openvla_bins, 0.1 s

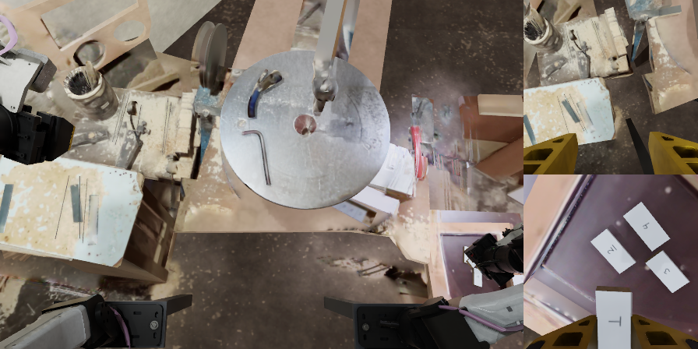R 533 212 918, 7 23 97, 58 78 -23, 19. L -307 -67 527, 12 -12 99, 95 31 -8, 48. Camera 627, 1 -27 -96

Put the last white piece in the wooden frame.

128 129 131 128 127 128 0 128 128 128 128 128 128 131
